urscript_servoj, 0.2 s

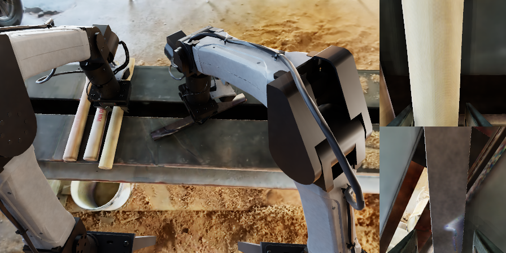R joints 36 131 105 -64 0 98, 353 12 20, 0 1 -100, -88 -48 0, 50. L joints -2 117 81 -55 0 -2, 369 243 12, -2 0 -100, 2 -100 0, 44. Camera 49 3 554, 44 5 -90, 5 -100 -3
servoj([0.6285, 2.2822, 1.8301, -1.1160, -0.0070, 1.7063]) # right
rq_move(125) # right
servoj([-0.0265, 2.0460, 1.4123, -0.9596, -0.0047, -0.0380]) # left
rq_move(140) # left

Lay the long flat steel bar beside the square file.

servoj([0.6290, 2.2915, 1.8130, -1.1026, -0.0020, 1.7023]) # right
rq_move(126) # right
servoj([-0.0261, 2.0430, 1.4207, -0.9647, -0.0047, -0.0316]) # left
rq_move(139) # left
